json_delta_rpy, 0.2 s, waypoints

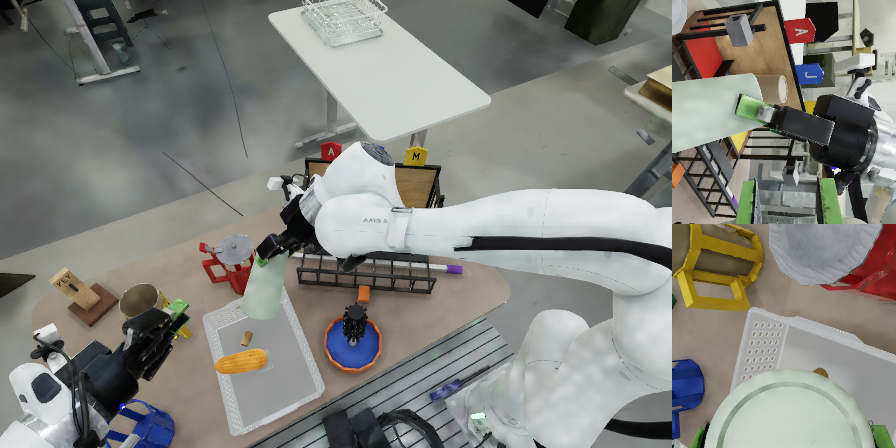R 460 -18 248, 17 60 -78, 25 -79 -56, 69. L 349 164 379, 60 -75 -29, 10 -29 95, 30. Camera 21 49 943, 53 -27 -80, -45 -89 0

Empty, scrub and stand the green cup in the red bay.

{"right": {"position": {"x": -9.6, "y": 17.7, "z": 10.4}, "rotation": {"roll": -7.7, "pitch": -5.8, "yaw": 2.0}, "grip": 0.35}, "left": {"position": {"x": 0.0, "y": 0.0, "z": -0.2}, "rotation": {"roll": 0.1, "pitch": 0.0, "yaw": 0.0}}}
